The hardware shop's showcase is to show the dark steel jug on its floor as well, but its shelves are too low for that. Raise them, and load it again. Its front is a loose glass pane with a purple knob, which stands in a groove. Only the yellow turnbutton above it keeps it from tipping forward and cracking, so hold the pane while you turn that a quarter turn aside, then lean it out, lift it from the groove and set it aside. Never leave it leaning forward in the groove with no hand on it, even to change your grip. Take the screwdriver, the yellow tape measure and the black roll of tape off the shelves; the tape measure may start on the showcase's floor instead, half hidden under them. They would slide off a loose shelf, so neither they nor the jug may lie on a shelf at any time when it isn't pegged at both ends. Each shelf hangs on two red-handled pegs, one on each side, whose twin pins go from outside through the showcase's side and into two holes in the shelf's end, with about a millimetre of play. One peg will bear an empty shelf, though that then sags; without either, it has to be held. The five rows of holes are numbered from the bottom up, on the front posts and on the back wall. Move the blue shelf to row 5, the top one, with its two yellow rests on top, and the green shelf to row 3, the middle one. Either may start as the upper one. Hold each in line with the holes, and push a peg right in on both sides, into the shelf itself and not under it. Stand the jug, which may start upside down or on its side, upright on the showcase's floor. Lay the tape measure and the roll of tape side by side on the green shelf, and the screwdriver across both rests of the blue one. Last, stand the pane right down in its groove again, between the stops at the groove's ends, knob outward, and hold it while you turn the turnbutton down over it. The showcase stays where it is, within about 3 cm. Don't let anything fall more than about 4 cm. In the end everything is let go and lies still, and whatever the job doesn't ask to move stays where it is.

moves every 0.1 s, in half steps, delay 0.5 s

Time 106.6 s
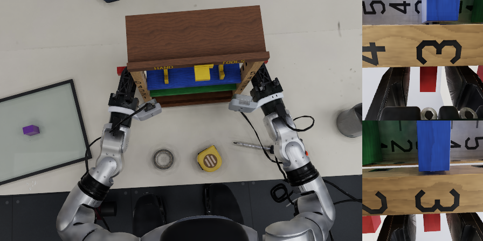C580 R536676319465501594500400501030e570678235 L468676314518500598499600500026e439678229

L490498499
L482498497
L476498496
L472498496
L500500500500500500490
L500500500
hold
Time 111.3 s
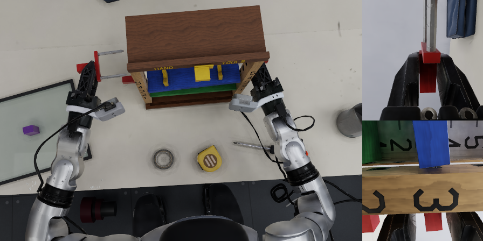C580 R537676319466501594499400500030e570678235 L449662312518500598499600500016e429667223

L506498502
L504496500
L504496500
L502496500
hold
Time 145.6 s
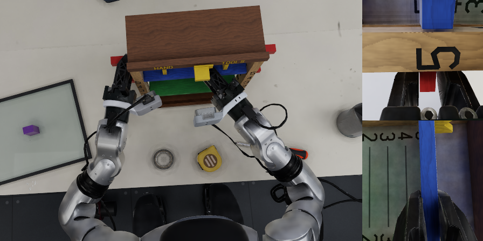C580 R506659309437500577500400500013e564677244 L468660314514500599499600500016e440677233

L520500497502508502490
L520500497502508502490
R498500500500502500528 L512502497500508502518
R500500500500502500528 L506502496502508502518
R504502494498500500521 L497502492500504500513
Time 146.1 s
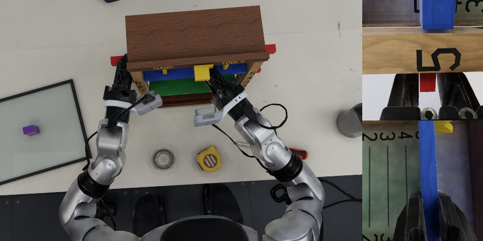C580 R506659309437500577500400500013e564677244 L468660314513500599499600500016e440677233

R507508488 L489502485
R518510475 L486504471
R524512465 L486506461
R535510452 L489504445498508500500
R540506444 L488502435498516498500
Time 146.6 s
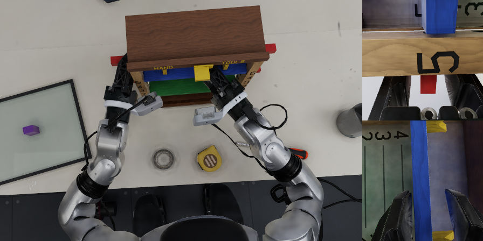C580 R506658309437498578501400498039e565677243 L469659314517499599498600501032e439677232

R561530454498506504500 L492500433498522498500
R580554467498516506500 L496498436500524496500
R589580486498524506500 L495544454500512498500
R588592498498528504500 L494590470500502498500
R586600503496530500500 L495620484498490500500
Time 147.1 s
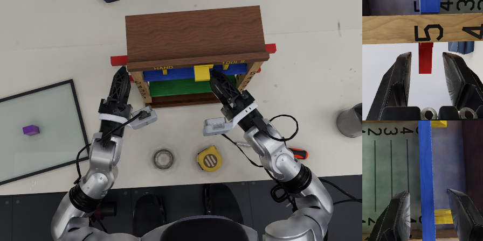C580 R513660302438500579500400499040e570677234 L466661304520501598497600500032e436676223

R584604503494528498500 L499634488496486502500
R572592503494524496500 L501620488496486502500
R562582500496520494500 L501606486496486504500
R538560496496512494500 L499578486496490504500
R520546493496506496500 L499556486494492502500
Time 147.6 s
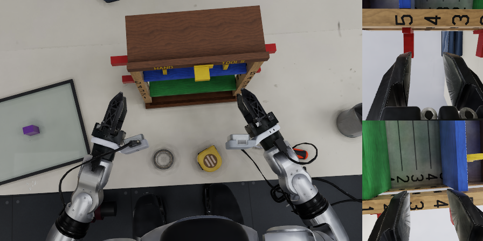C580 R532676298453498588504400500040e574676218 L464672294527499596501600501032e435676209

R506528492 L501536488494496502500
R501520492 L501524490
R499516492 L501518492
R498516494 L501516492
R498516494 L501516492
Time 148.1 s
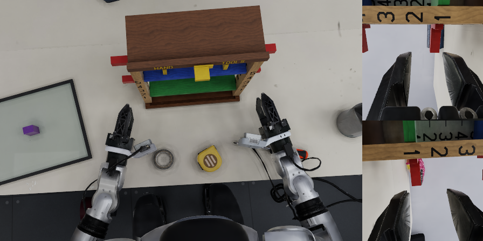C580 R544689299466498594501400498040e573677215 L465689293518498598500600502032e441682205

R499516492 L501516492
R498512494 L500512494
R498508496 L500508496
R498504498 L500504498
hold
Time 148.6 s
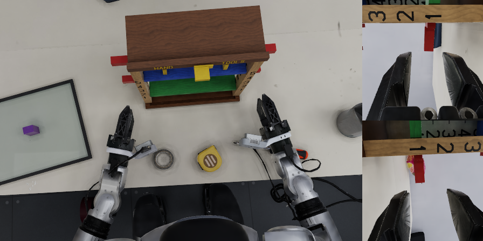C580 R544690299466498594500400498040e573677215 L465691293518499598499600501032e442682205

hold
hold
hold
R493500522500500500493 L504500524
R483500545500502500493 L507500547
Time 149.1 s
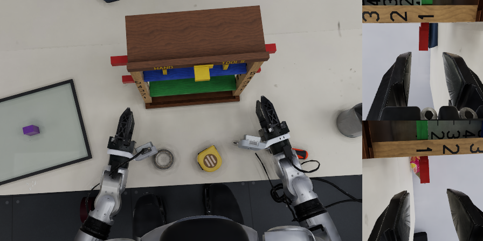C580 R544691298466500594500400500040e572677216 L465692292518500598499600500032e442682206

R480502559 L508500563
R482508559 L506506563
R487508551 L507506555
R487508545 L505506548
R489506539 L507504543
R489504539 L507502541
R492502534 L506502534
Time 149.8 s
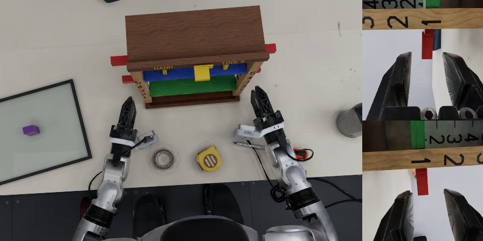C580 R540690307466499594501400499034e570680222 L466691302517499599498600501032e444684213

R494502528 L504500530
R497500520 L503500520
R497498516 L503496514
R497498510 L503494510
R498496506 L503492508
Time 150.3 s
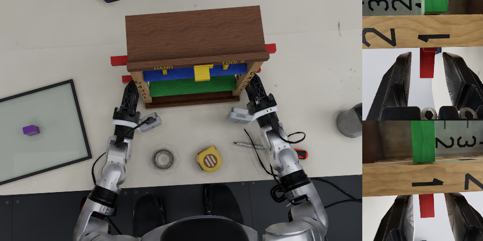C580 R537691316466500594501400500034e567681231 L467692311517500599498600500032e446685222

R498494504 L504492506
R498492504 L504490504
R498492504 L504490506
R498494504 L504490506
R498496502 L504492504
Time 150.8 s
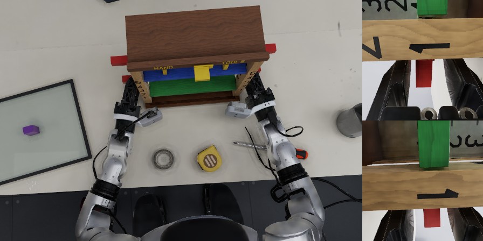C580 R537692319467501594500400501034e565681233 L467693313516502599498600499032e446685224

hold
hold
L500498500502500498468
L500498500502500498468
L500498500502500500482
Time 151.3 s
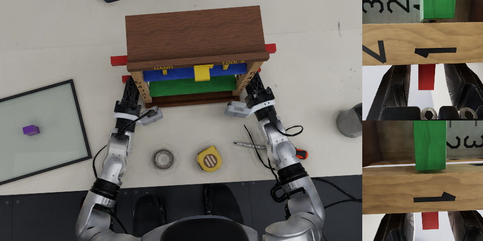C580 R537691319467500594500400500034e565681234 L468692314517501599499600499032e446685225

L498498500502500500485
L498498500500500500485
L496498500500500500485
L490498497
L482498497
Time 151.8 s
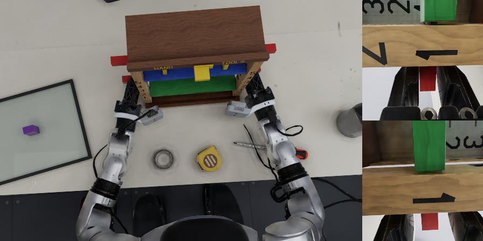C580 R537691319467500594500400501034e565681234 L468692314517501599499600499016e447685225

L476498496
L474500496
L468500496
L462500498
L458500497502494500490
L470500498
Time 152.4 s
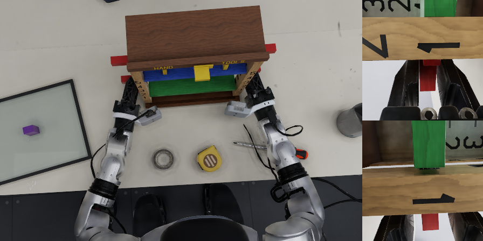C580 R536691319467500594500400500034e565681234 L467692314519501598499600499016e445685225

L468500498
L468500498
L468500498
L468498498
L468498498
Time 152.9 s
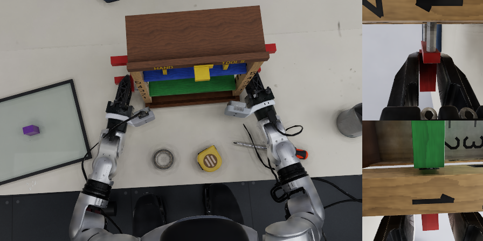C580 R536691319467500594500400500034e565681234 L463692313519501598500600499016e443684224

L470498498
L474500498
L474500498
L474500498
L474500498
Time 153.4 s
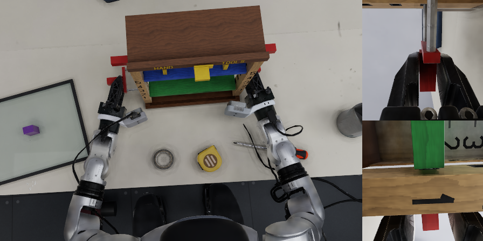C580 R536691319467500594500400500033e565681234 L458692313519500598500600500016e441682223

L480500499
L488502499
L490502499
L490504499
L492504499
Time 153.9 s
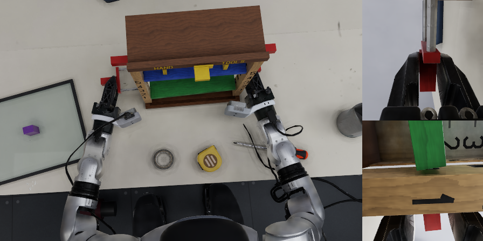C580 R536691319467500594500400500034e565681234 L454692313518500598500600500016e440681223

L492502499
L494500500
L494500500
L496502498
hold
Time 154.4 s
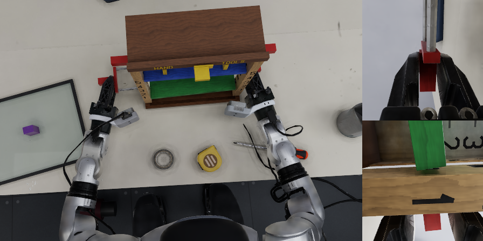C580 R536691319467500594500400500033e565681234 L453692313518500598500600500016e439681223

hold
hold
hold
L488492499
L474484498
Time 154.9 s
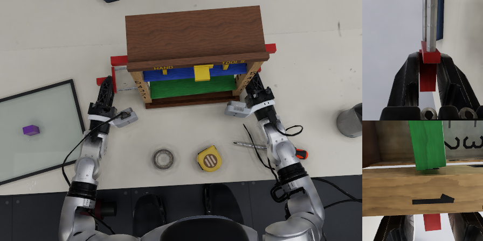C580 R536691319467500594500400500034e565681234 L452692312517500599500600500016e439680223

L478462499
L492444497
L502432498
L504428500
L508446501
L514462501
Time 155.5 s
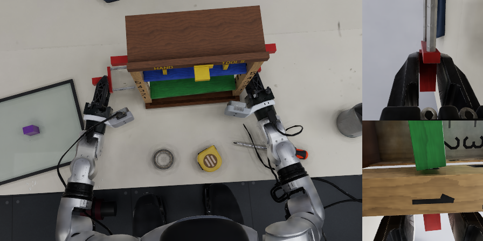C580 R536691319467500594500400500034e565681234 L449690312517500599499600500016e438679222

L516482503
L516490503
L514494503
L512498503
L508498503
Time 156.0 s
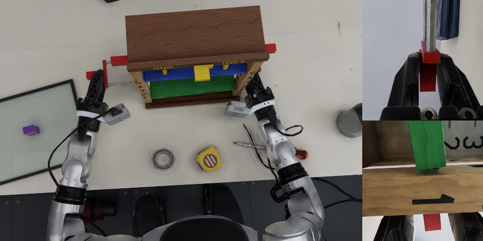C580 R536691319467500594500400500033e565681234 L451677312518501598500600499016e435676221

L506498502
L504496502
L504496502
L504496502
L504496502
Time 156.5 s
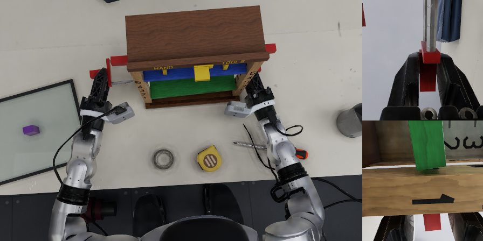C580 R536691319467500594500400500033e565681234 L453676312517501598501600499016e435677222

hold
hold
hold
L506500496500504500490
L512500495500506500490
L510500495500506500490
